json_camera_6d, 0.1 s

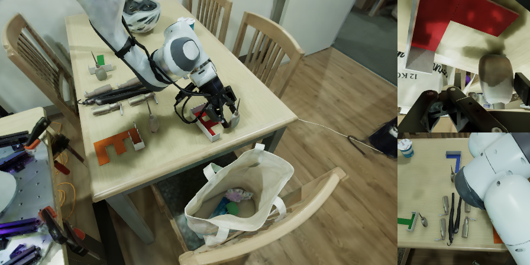R 113 -45 733, 54 76 36, 54 -65 54, 66. Camera 584, 0 -63 -78
{"arm": {"position": [0.113, -0.045, 0.733], "rotation": [-0.644, 0.096, 0.759, 0.540, -0.645, 0.540], "gripper": 0.066}}

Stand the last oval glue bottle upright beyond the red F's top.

{"arm": {"position": [0.124, -0.045, 0.742], "rotation": [-0.652, 0.115, 0.749, 0.511, -0.664, 0.546], "gripper": 0.027}}
